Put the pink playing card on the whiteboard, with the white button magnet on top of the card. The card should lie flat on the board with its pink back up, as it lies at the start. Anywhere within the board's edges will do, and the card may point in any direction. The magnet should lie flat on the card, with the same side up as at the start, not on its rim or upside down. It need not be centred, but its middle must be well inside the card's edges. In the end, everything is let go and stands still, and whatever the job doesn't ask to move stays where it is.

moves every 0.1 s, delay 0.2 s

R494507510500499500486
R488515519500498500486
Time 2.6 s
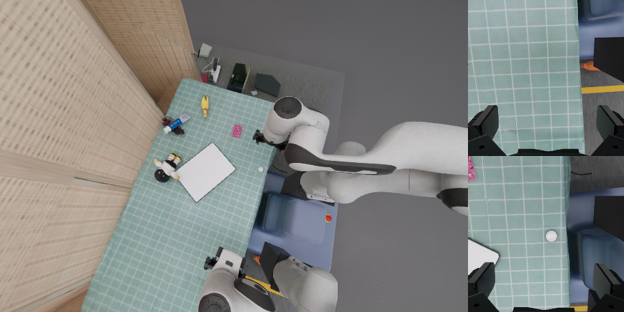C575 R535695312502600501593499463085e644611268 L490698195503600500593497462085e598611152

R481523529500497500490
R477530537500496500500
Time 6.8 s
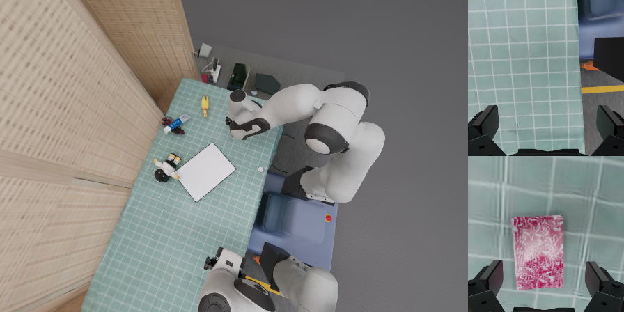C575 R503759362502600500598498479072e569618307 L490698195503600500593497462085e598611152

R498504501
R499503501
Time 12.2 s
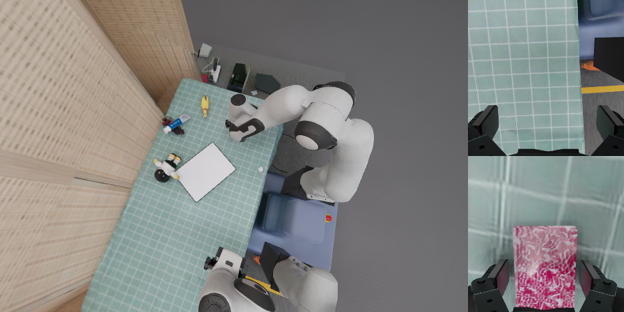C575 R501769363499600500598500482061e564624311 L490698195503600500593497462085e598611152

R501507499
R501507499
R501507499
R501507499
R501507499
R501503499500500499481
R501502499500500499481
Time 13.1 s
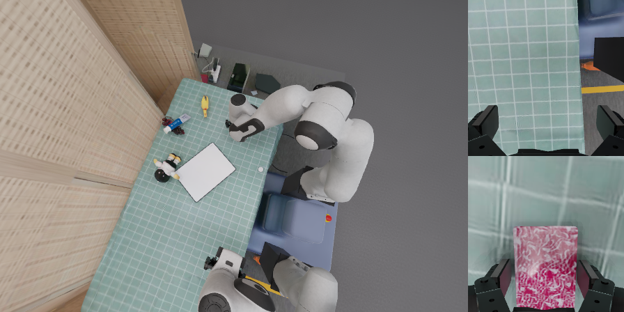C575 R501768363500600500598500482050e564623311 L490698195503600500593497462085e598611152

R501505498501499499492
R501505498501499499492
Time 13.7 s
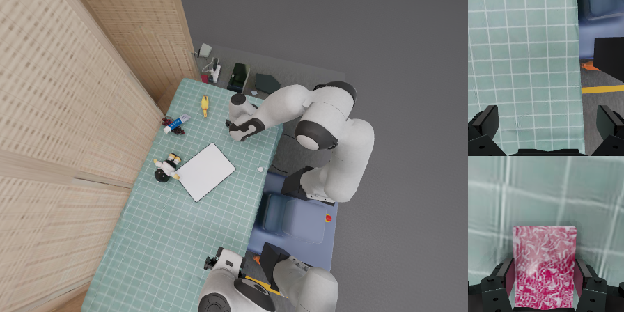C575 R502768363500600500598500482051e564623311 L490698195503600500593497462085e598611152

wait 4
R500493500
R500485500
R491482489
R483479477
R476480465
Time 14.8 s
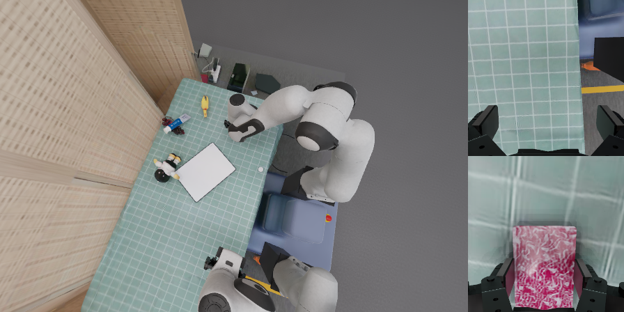C575 R497766360498600500599502483051e564623309 L490698195503600500593497462085e598611152

R482486469
R484487472500502497490
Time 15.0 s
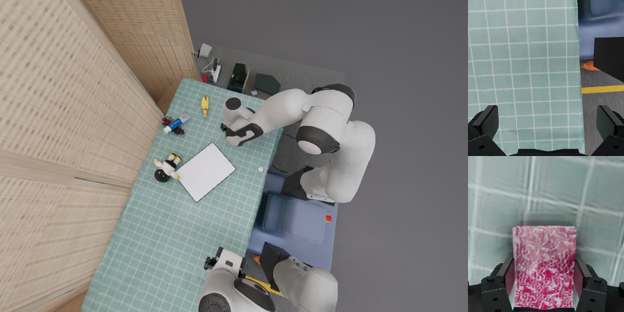C575 R492765353498600500599502484051e563622307 L490698195503600500593497462085e598611152

R484488473500502497490
R480488468501502497490
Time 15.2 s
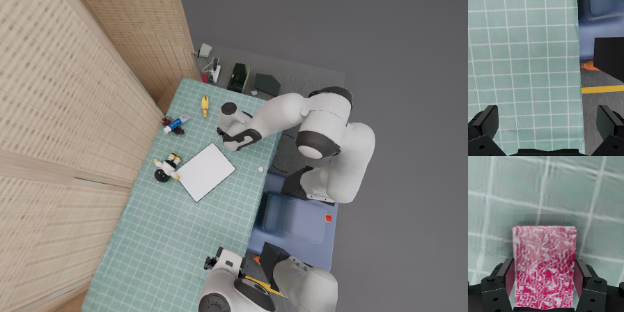C575 R488765348497600499599502484051e562622305 L490698195503600500593497462085e598611152

R484490475
R482491472
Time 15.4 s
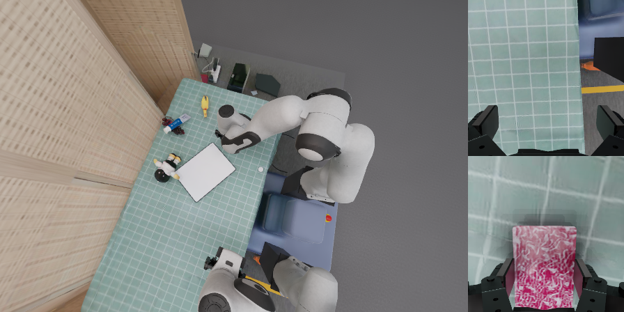C575 R485764344498600499599502483051e561622303 L490698195503600500593497462085e598611152

R480493471501502497490
R477494468501502497490
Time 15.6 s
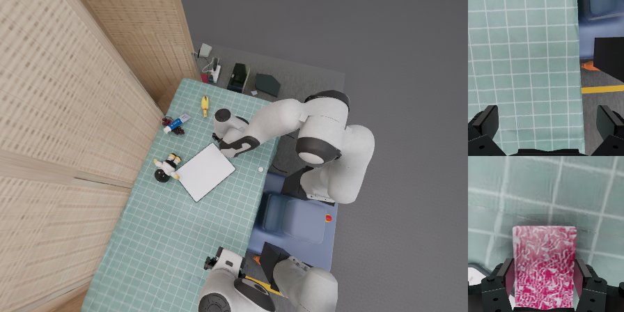C575 R482763339498600499599502483051e560622301 L490698195503600500593497462085e598611152

R482496476501502498490
R480498475
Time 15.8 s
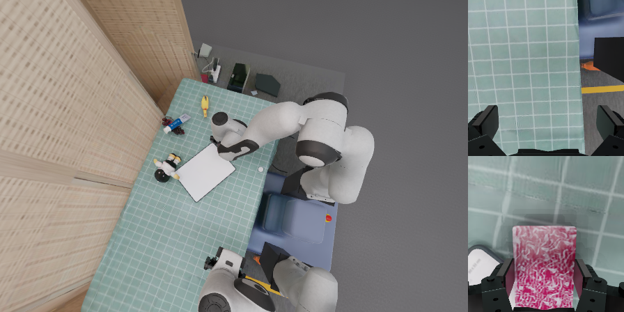C575 R479762334498600499599502483051e559623299 L490698195503600500593497462085e598611152

R479499475501502497490
R475500471501502497490
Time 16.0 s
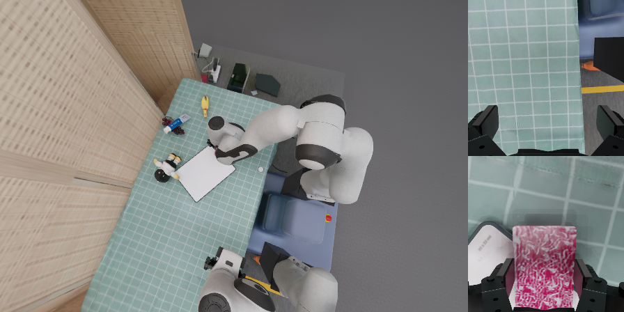C575 R475762329497600499599503483051e558623298 L490698195503600500593497462085e598611152

R480499477501501497490
R480500478501501497490
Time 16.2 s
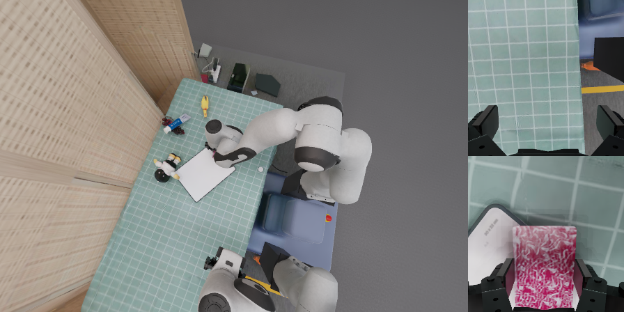C575 R472763325497600499599502483051e557624297 L490698195503600500593497462085e598611152

R483501481501502497490
R483501483501502497490
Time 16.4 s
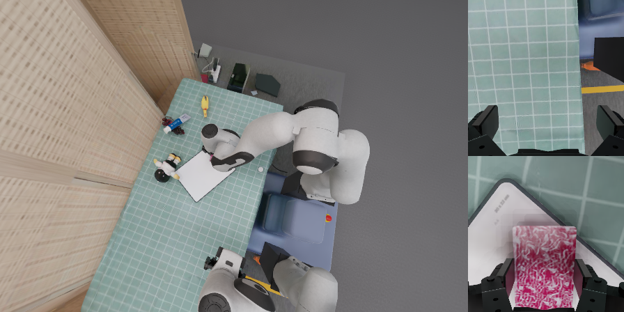C575 R469763320497600499599502484051e555625295 L490698195503600500593497462085e598611152

R485501485502502497490
R487500488502501497490
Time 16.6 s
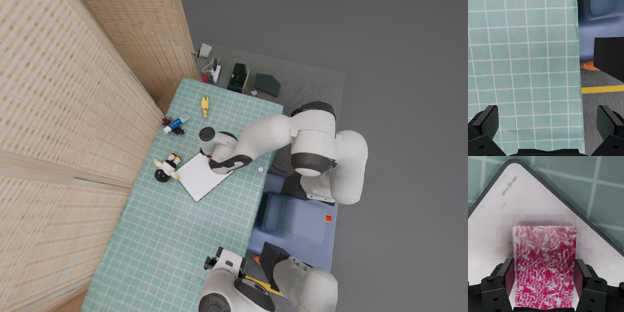C575 R466764317498600498599502483051e554626294 L490698195503600500593497462085e598611152

R490500490502501497490
R492499494502502497490
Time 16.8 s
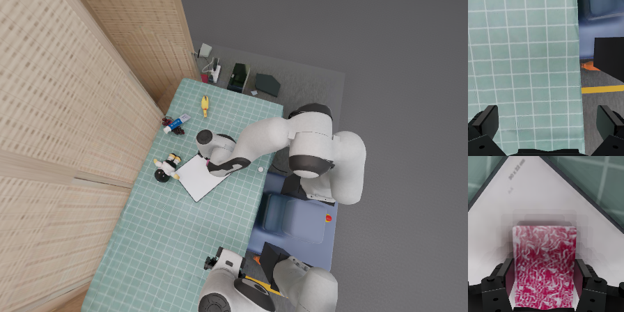C575 R464765314498600498599502483051e552627293 L490698195503600500593497462085e598611152

R494499496502502498490
R495500497502502498490
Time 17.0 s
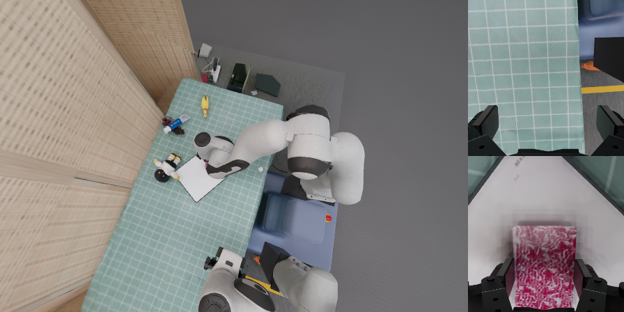C575 R462765312498600499599502483051e551628293 L490698195503600500593497462085e598611152

R496501497502502498490
R495502497502501498490
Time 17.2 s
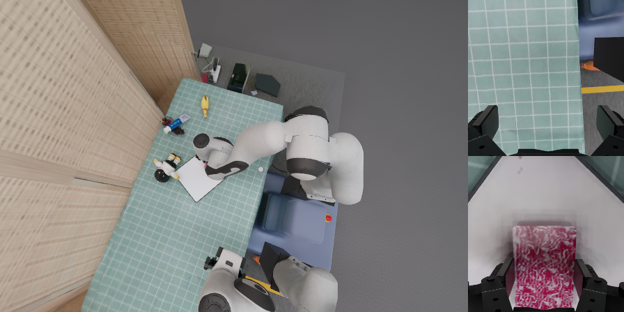C575 R462766311498600499599502483051e551629292 L490698195503600500593497462085e598611152

R496501498502501498490
R497499500502501498490
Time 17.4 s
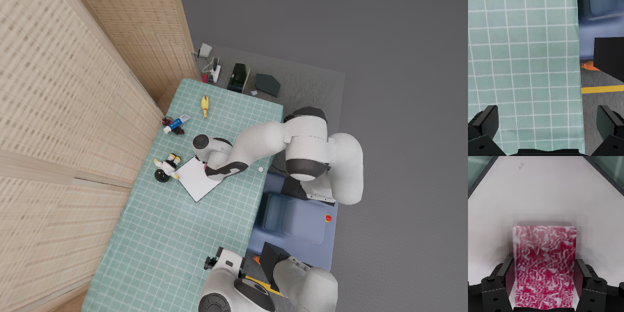C575 R461766311498600499599502483051e550629292 L490698195503600500593497462085e598611152

R498498501502502498490
R498498501502502498490
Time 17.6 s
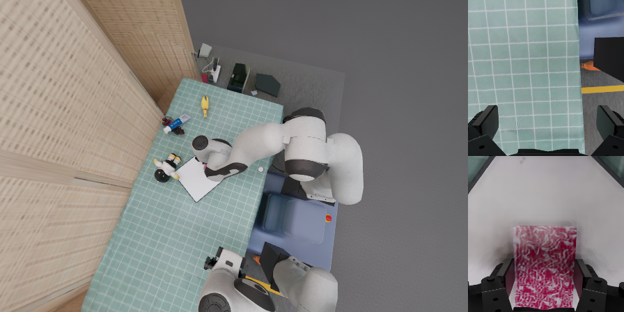C575 R461767310498600499599501483051e550630292 L490698195503600500593497462085e598611152

R498498501502502498490
R498498501
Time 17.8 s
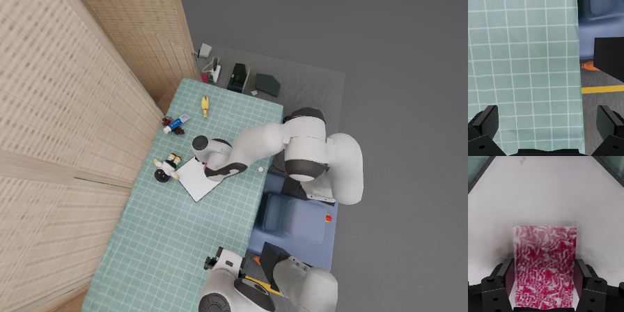C575 R461767310498600499599501483051e550630292 L490698195503600500593497462085e598611152

R499498501
R500498502
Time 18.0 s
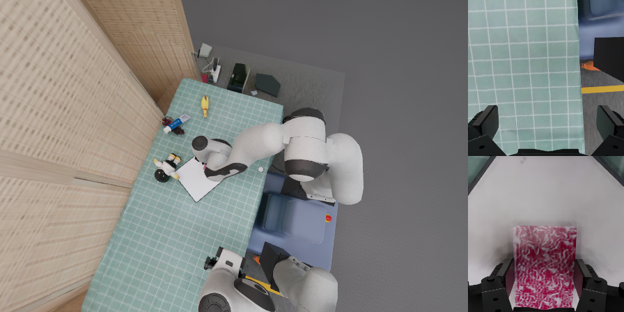C575 R460767310499600499598501483051e549630292 L490698195503600500593497462085e598611152

R501497502
R502498503
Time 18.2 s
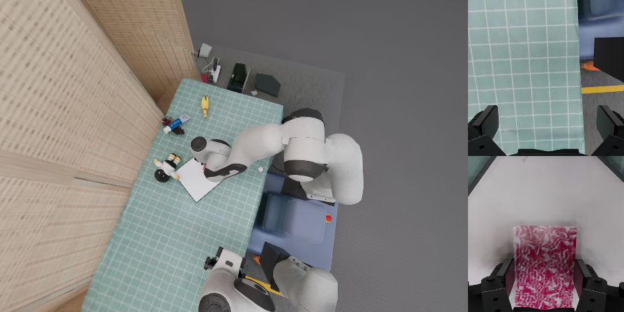C575 R460767310500600500598500482051e549630292 L490698195503600500593497462085e598611152

R502498502
R502499501
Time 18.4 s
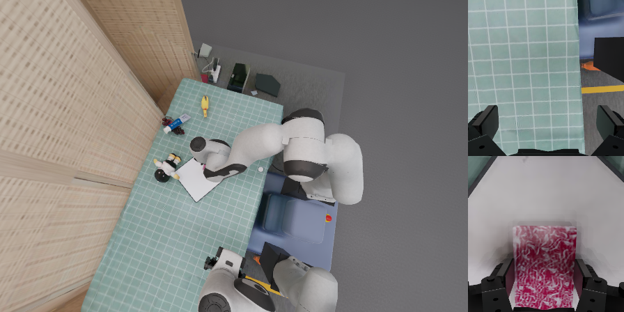C575 R460767310500600500598500482051e549630292 L490698195503600500593497462085e598611152

R502499500
R501499499
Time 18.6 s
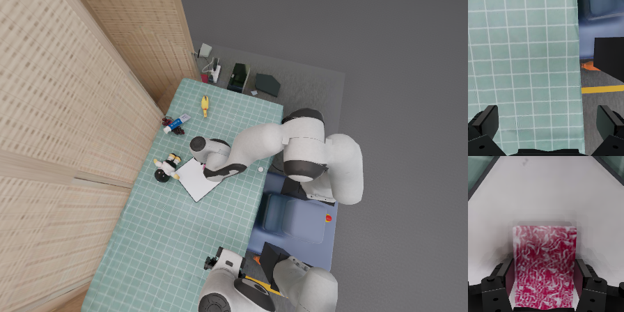C575 R460767311500600500598500481051e549630292 L490698195503600500593497462085e598611152

R501499499
R501499500
R502499500
R502499500
R502499500
R502499500
R502499500
R502499500
R502499500
R502499500
R502499500
R501499499
R501498500
R501498500499500500534
R501498500499500500534
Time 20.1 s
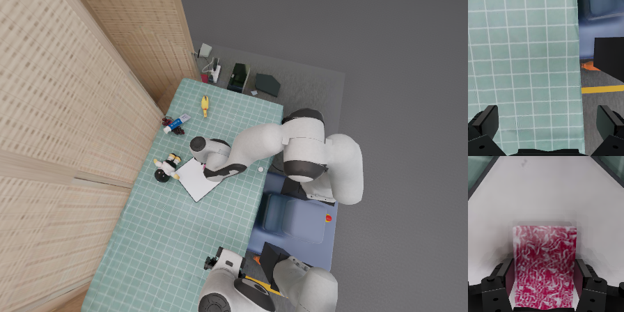C575 R460767311500600501598500482051e549630292 L490698195503600500593497462085e598611152

R500499500499500500533
R500500500499500500524
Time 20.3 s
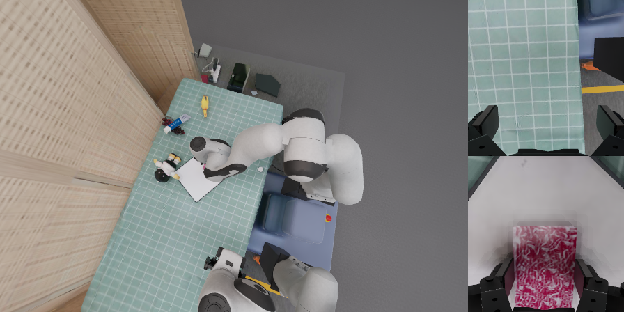C575 R460766311500600501598500482057e549630291 L490698195503600500593497462085e598611152

R500500500499500500515
R500501499499500500506
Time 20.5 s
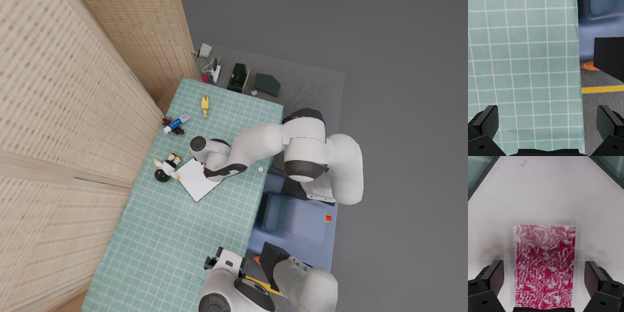C575 R460766311500600501598500482079e550630291 L490698195503600500593497462085e598611152

hold
hold
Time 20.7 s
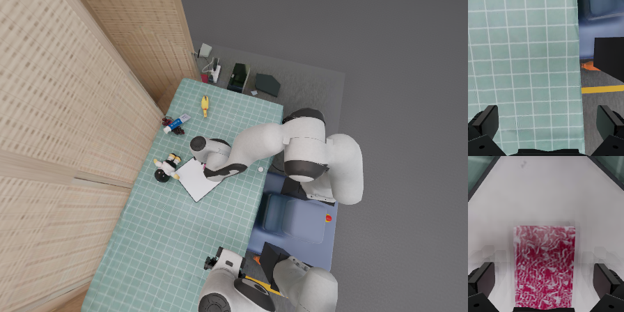C575 R460766311500600501598500481085e550630292 L490698195503600500593497462085e598611152

R499500498
hold
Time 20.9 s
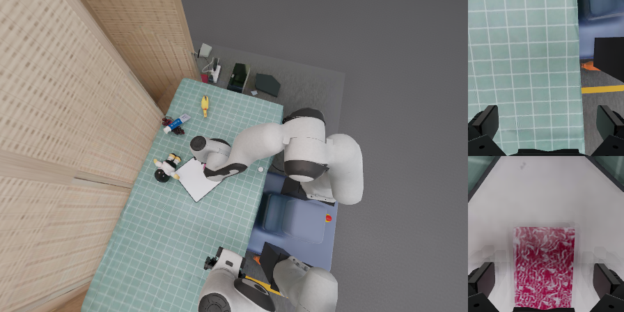C575 R460766311500600500598500481085e550630292 L490698195503600500593497462085e598611152

hold
hold
hold
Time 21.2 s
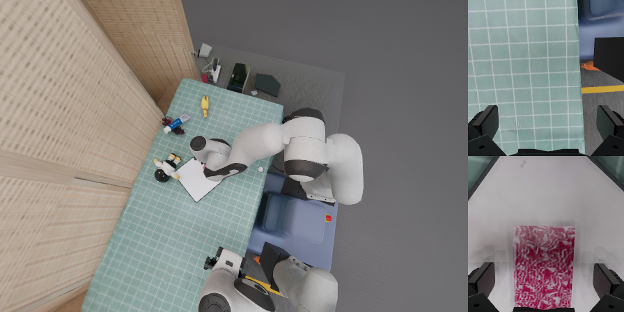C575 R460766311500600500598500482085e550630292 L490698195503600500593497462085e598611152

R508490499
R517481498
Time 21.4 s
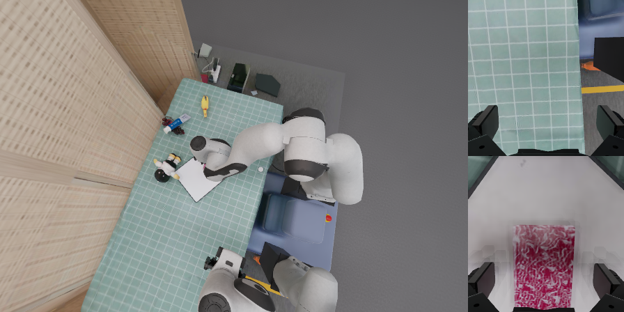C575 R460766310500600500598500482085e550630292 L490698195503600500593497462085e598611152

R531477496
R543477494
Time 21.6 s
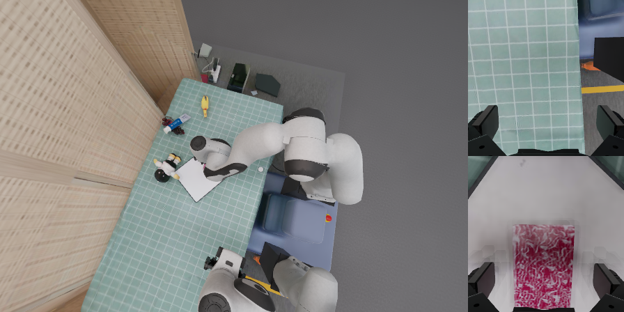C575 R461765310500600500598500482085e551629292 L490698195503600500593497462085e598611152

R551479493
R540485495
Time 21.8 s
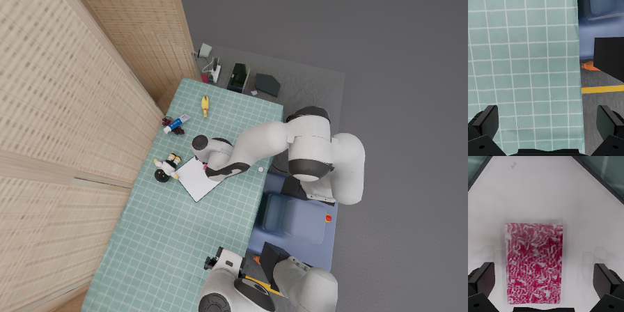C575 R466762310501600499598499482085e554625291 L490698195503600500593497462085e598611152

R540489495
R541492495501499503500
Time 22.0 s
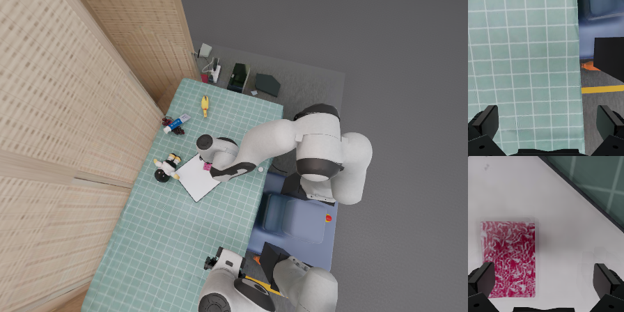C575 R473760308502600499598498481085e558621291 L490698195503600500593497462085e598611152

R546493495502499503500
R536495497502500503500
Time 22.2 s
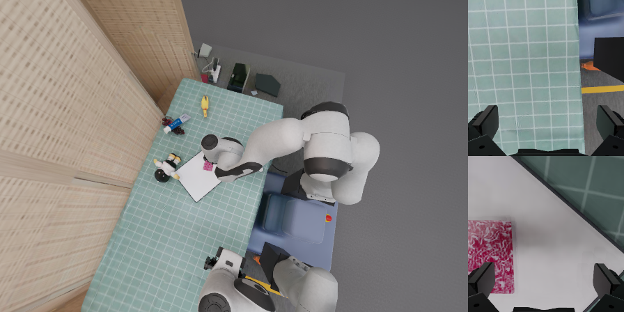C575 R478758308502600499598497482085e562618290 L490698195503600500593497462085e598611152

R537494497502500503500
R539494497502500503500
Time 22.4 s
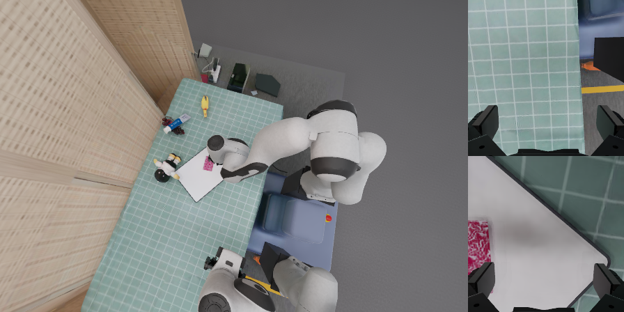C575 R485758306502600499598497482085e566616290 L490698195503600500593497462085e598611152

R544495497502500503500
R535496499502500503500
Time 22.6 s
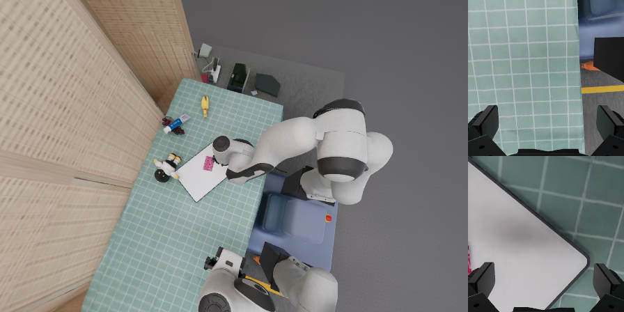C575 R490758306502600499598498482085e569614289 L490698195503600500593497462085e598611152

R536496499502500503500
R538497499502499503500
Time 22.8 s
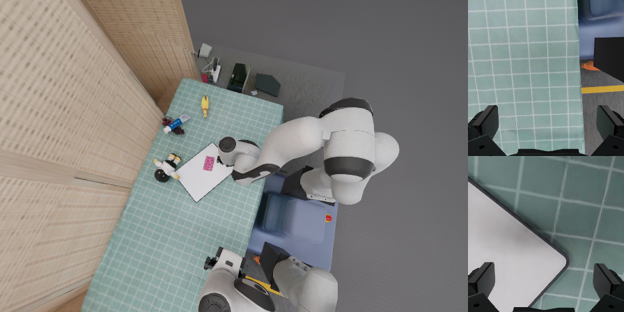C575 R496758305502600498598497481085e573612289 L490698195503600500593497462085e598611152

R543498498502499503500
R533498500502499503500
